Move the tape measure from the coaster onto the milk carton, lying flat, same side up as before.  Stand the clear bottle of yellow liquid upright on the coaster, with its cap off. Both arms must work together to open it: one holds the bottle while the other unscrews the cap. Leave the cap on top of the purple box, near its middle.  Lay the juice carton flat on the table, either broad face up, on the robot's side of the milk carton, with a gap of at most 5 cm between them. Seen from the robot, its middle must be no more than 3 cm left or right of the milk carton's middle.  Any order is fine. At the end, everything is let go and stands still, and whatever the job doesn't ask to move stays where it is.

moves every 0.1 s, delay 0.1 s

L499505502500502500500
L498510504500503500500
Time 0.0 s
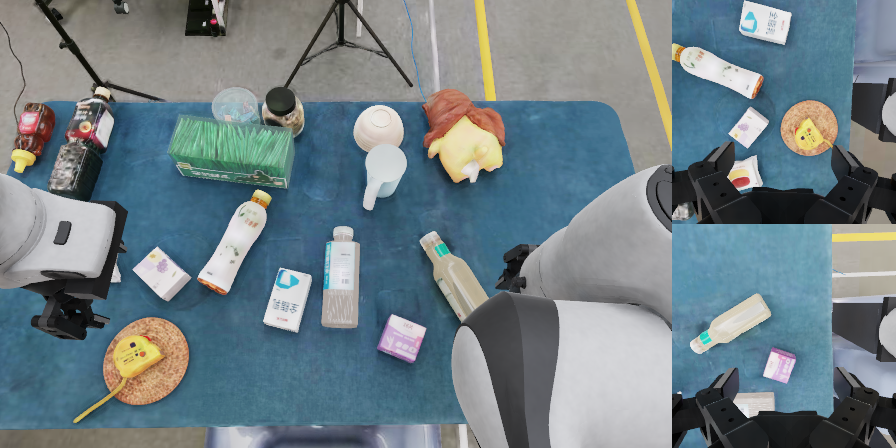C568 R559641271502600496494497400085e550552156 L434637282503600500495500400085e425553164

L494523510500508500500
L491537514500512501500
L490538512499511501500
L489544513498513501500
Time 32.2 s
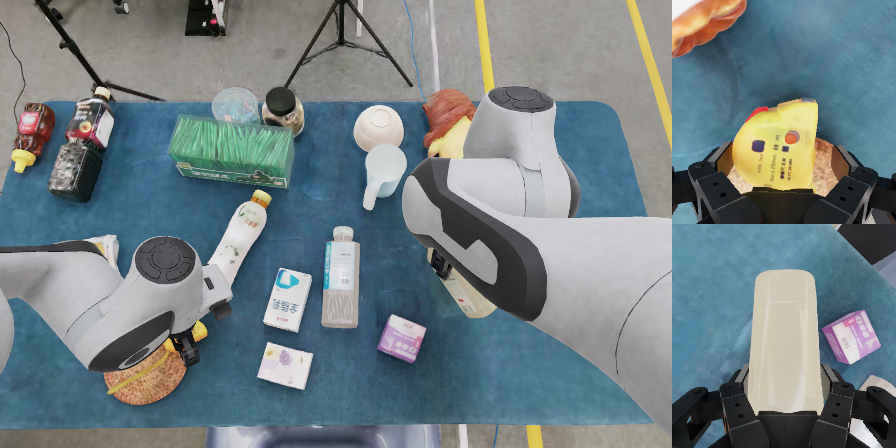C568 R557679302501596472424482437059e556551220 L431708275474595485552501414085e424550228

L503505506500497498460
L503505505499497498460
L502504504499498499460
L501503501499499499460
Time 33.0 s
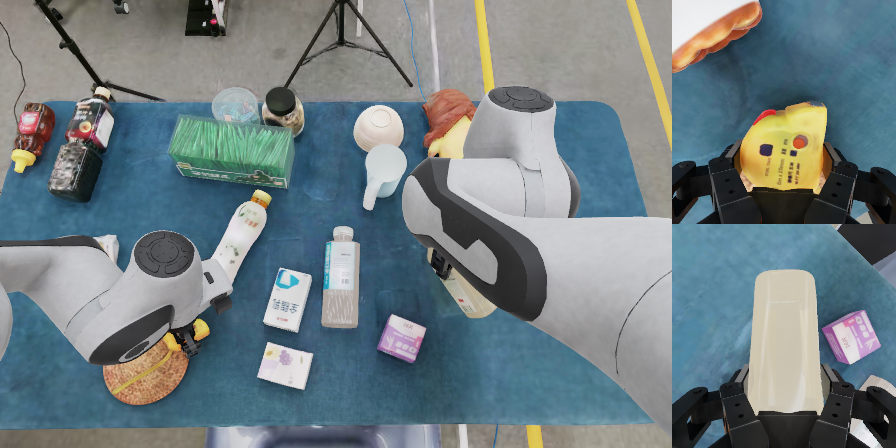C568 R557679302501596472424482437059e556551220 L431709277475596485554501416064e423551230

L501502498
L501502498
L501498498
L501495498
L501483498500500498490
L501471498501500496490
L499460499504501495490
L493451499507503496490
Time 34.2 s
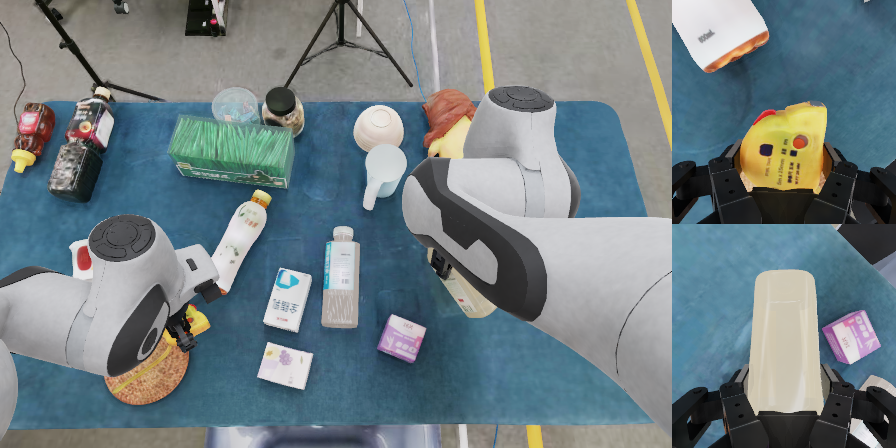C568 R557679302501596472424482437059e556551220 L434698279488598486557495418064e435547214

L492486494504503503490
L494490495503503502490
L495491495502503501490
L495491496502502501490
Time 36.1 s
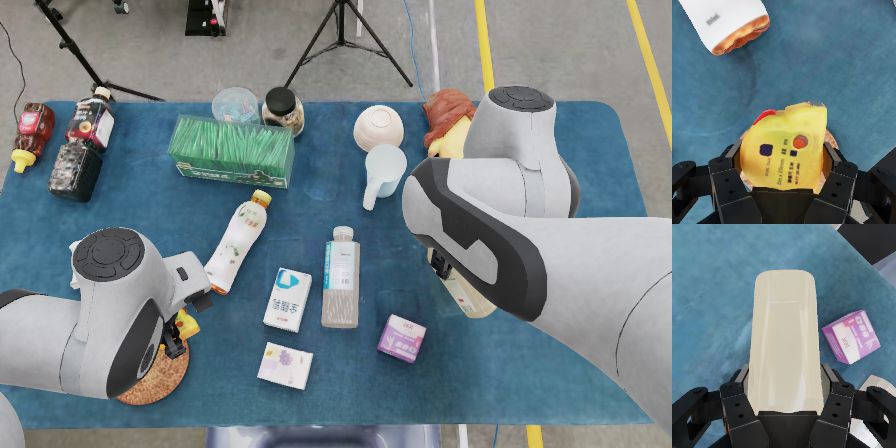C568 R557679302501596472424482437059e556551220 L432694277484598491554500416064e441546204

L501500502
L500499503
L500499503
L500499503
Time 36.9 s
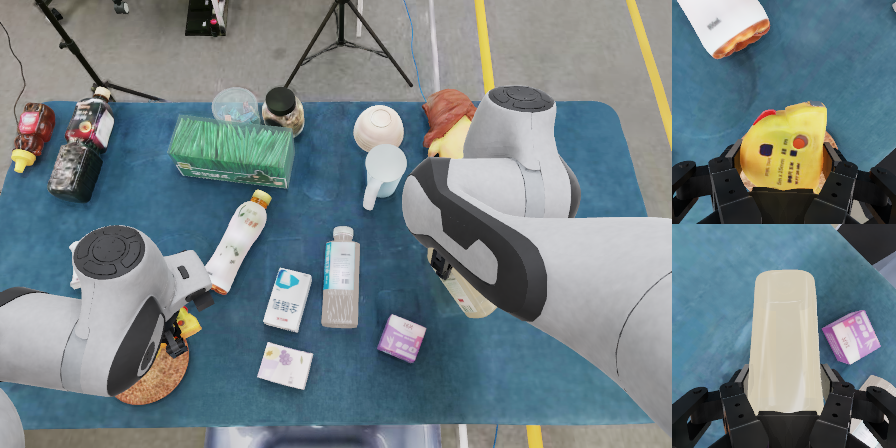C568 R557679302501596472424482437059e556551220 L432694277485598491554500416064e441546204

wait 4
R499499499501499501490 L506499502500501499490
R497498499502498503490 L512499503501501499490
R495495499503496506490 L526498507502503496490
R492493499505494509490 L540497510503504494490
R491493500506494511490 L542497510503505494490
R491492500508493512490 L546497511504506494490
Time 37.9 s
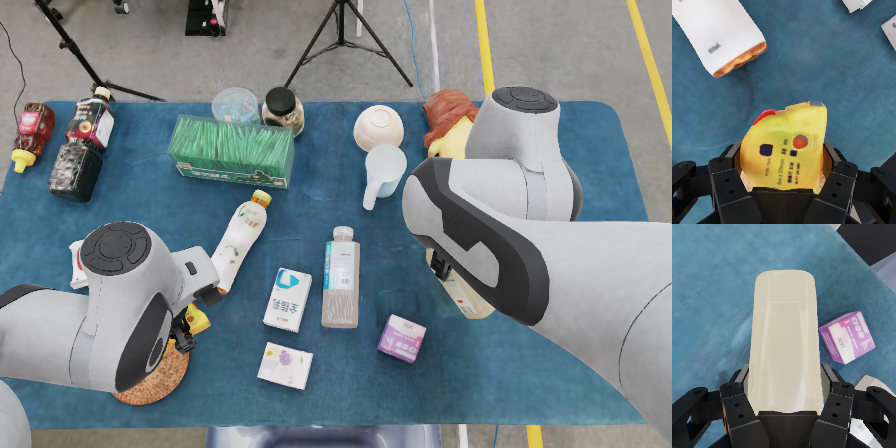C568 R555678301498596473427481435059e555550218 L438693279488599492553500415064e441546205

R491492500509492513490 L547498512504506494490
R492492500509492514490 L550499513504506494490
R494494500508494511490 L540500510503505495490
R495494501508494511490 L541502510502504495490
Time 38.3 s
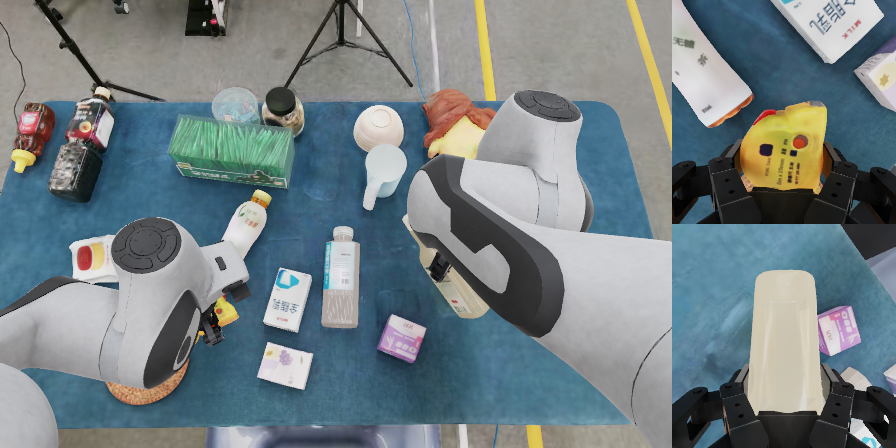C568 R552675300490597478433476429059e554549214 L450692283493600496548500412064e441546206

R494494502509493512490 L544503510502503496490
R493493502509492513490 L549504512502503496490
R495494503508494510490 L542504509502503497490
R495493503509494511490 L542507510501503499490
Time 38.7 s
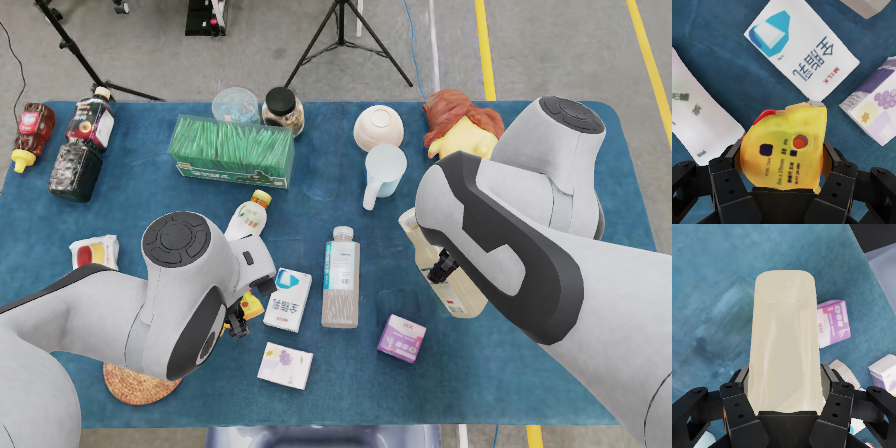C568 R550673300481596481440474424059e554548211 L462692286496600498545500411064e440547210

R494493503510493512490 L541509510501504500490
R494493503510493512490 L541511511501504500490
R497494503509494510490 L536510509500503498490
R497493503509495510490 L531513508
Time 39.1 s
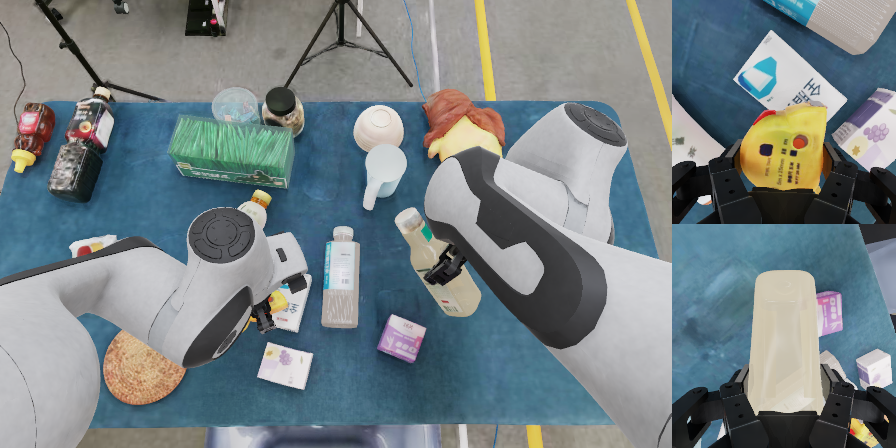C568 R547671299474595484447472420059e553547208 L470693288495600499541501409064e437547217

R496493503509495510490 L525514505
R496493503508495510490 L522514504
R497493503508495509490 L519513503500501499490
R498494503507496508490 L516511502
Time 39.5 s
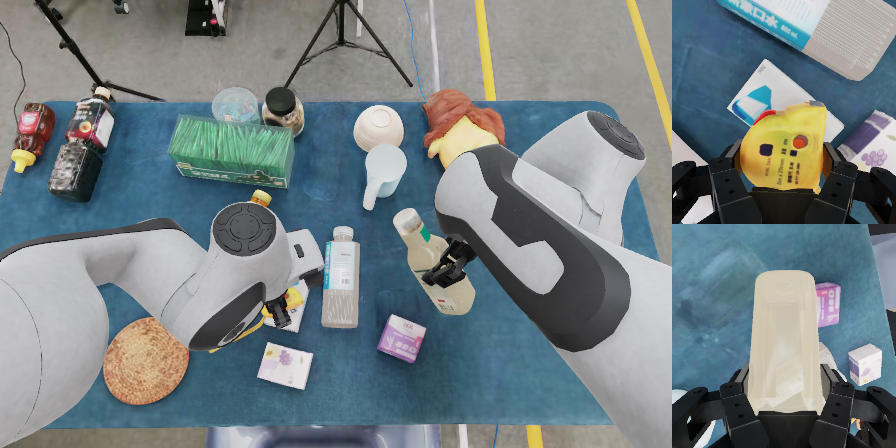C568 R545670299466593488454473416059e553547206 L477696291497600498540500409064e434550227

R497493503507496509490 L513510502
R496492502507495510490 L510509501
R495491501507494511490 L508509501
R497492501506496509490 L507507500
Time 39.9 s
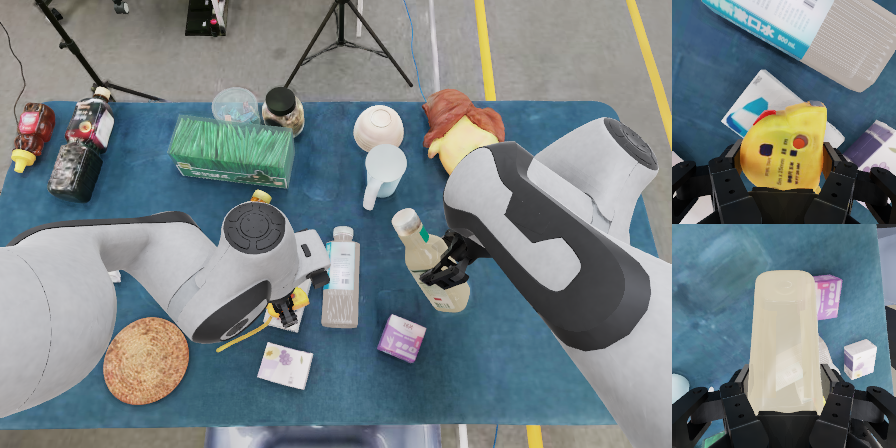C568 R544668299460591491460474412059e553546205 L480700291497600497540499408064e432552232

R498493502505497508490 L506505500
R498494502505497507490 L506503500
R499495503504498506490 L506501500
R500496503504499505490 L506501500
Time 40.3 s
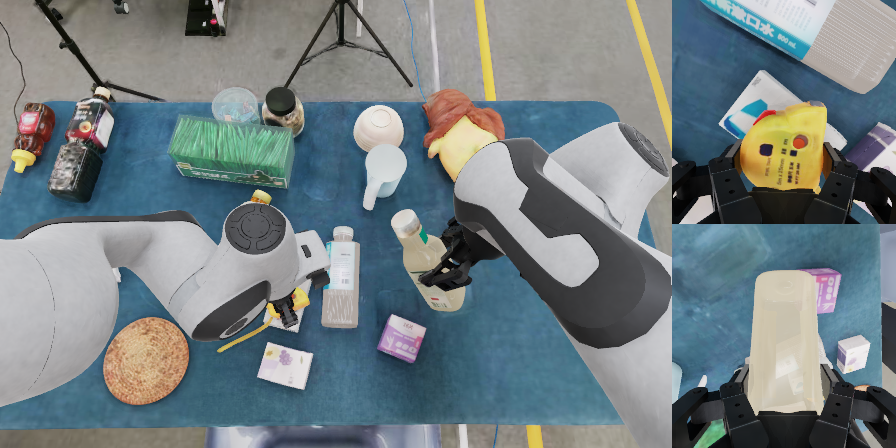C568 R542667298456589492465474410059e553546204 L480701291497600497540498408064e431553234

R501497503503500504490 L506501500
R501497503503500503490 L505501499
R501497503503500503490 L504501499
R501497504503500503490 L502501499
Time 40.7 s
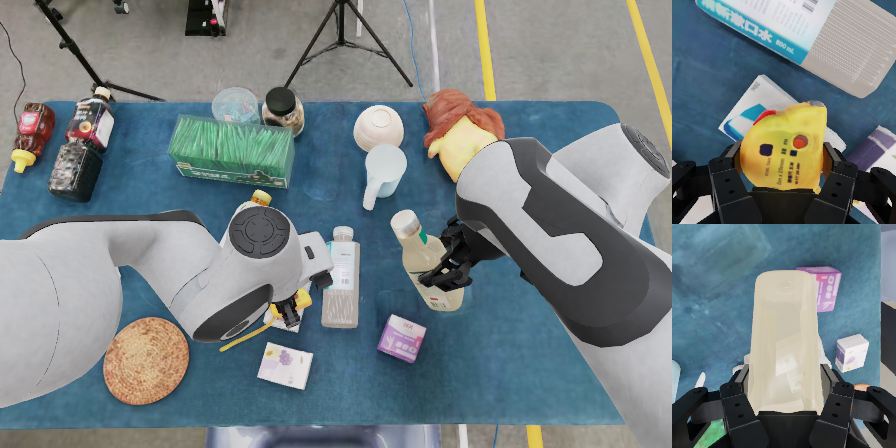C568 R542666298454589492466474410059e553546204 L481701291497600498540500408064e432553234

R502497503503500503490
R502499502
hold
hold
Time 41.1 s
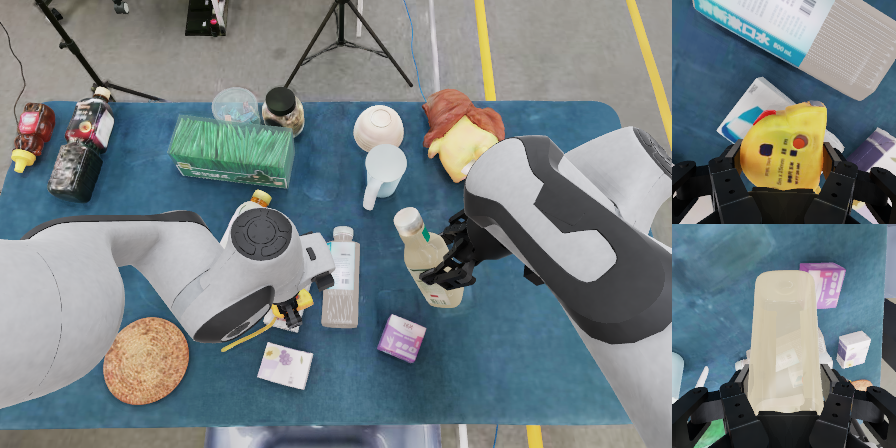C568 R543666299452588494467476409059e553546204 L481701291497600499540500408064e432553235

hold
hold
hold
L499500500500501500521
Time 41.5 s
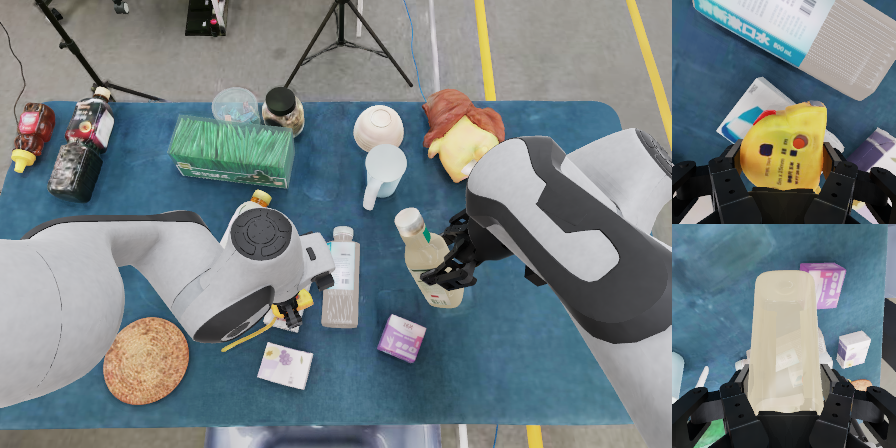C568 R543666299452587495467476409059e553546204 L481701291497600499540500408064e432553235

L499500500500501500521
L499500500500501500521
L499500500500500500514
L499500500500500500506
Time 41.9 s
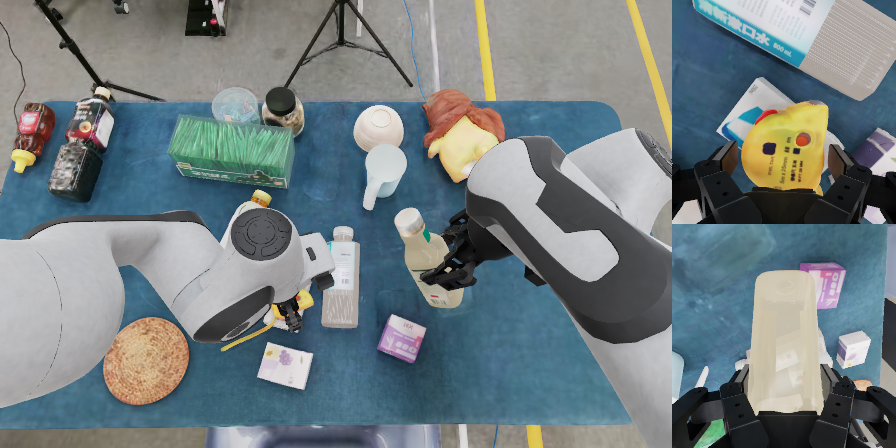C568 R543666299452587495467476409059e553546204 L481701291497600499539500408079e432553235

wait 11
R494500499 L500494499
R489499498500499501490 L500488499
R475499494502498503490 L497474498500502500500
R463499490503497505490 L493461496500503500500
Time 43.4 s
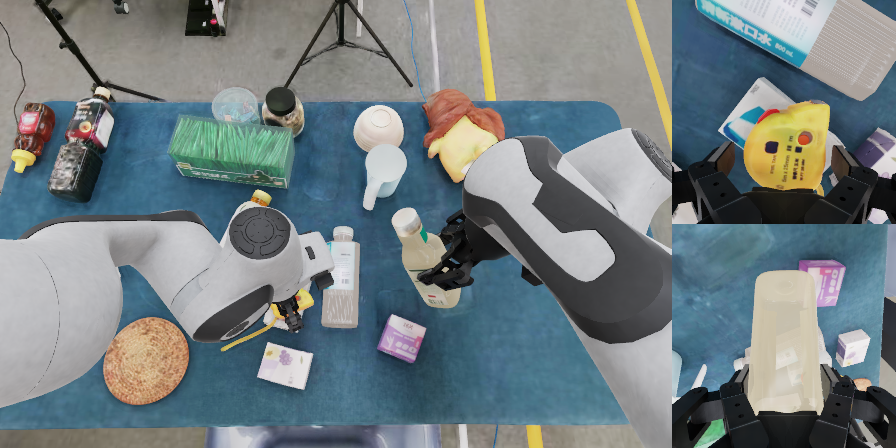C568 R541666299451587494467476409059e553546203 L482700292498600498540499408085e432552233

R465499489503496504490 L489461494501503502500
R463499488504496504490 L478459489502505504500
R462498488505496504490 L471460484502508505500
R459498488506495505490 L466458482501509505500
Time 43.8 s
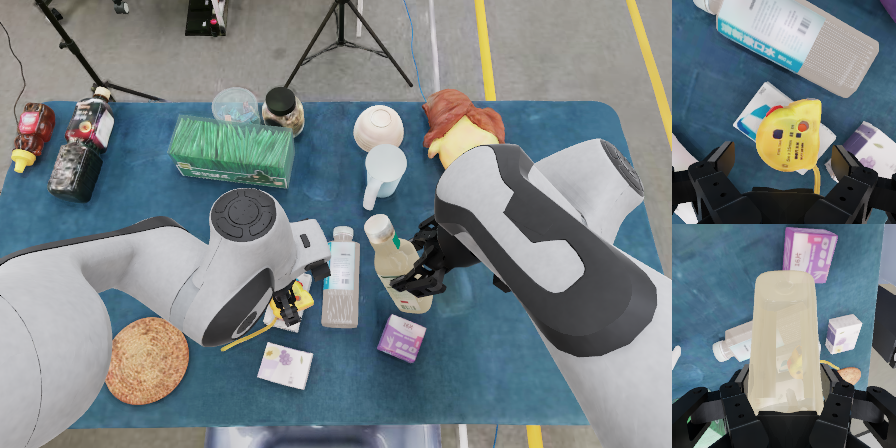C568 R529665296446584494472475407059e551546201 L481690293502600498537498407085e436549221

R470499491505496504490 L471467484502507505500
R469500491505496504490 L471467483502508503500
R468500491506497504490 L470467480501510502500
R462500490506496505490 L466466478500512501500
